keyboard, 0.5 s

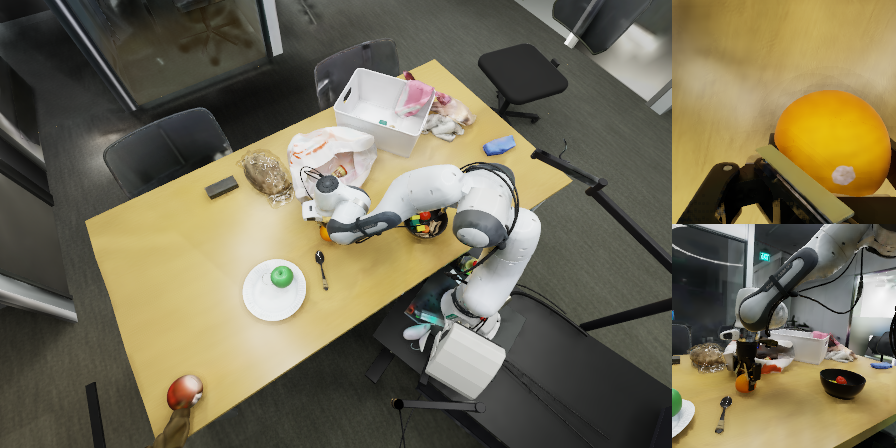R -27 1173 558, -1 100 0, 75 0 -66, 71. Camera 1194, 0 89 45, 100 0 0

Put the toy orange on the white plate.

> r39 x40
